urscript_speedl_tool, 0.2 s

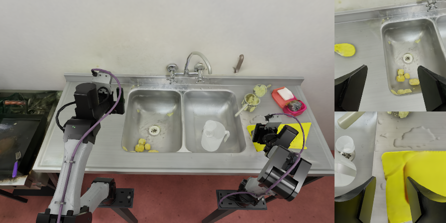R 469 898 494, -4 46 89, 100 1 4, 50. L -205 636 491, 16 39 91, 99 0 -17, 82. Camera 964, 1 83 56, 100 -1 0

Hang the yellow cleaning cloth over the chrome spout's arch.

speedl(in_tool([-0.064, 0.006, 0.050, 0.03, 0.01, -0.02]), a=5) # right
rq_move(110) # right
speedl(in_tool([0.000, 0.000, 0.000, 0.00, 0.00, 0.00]), a=5) # left
rq_move(11) # left
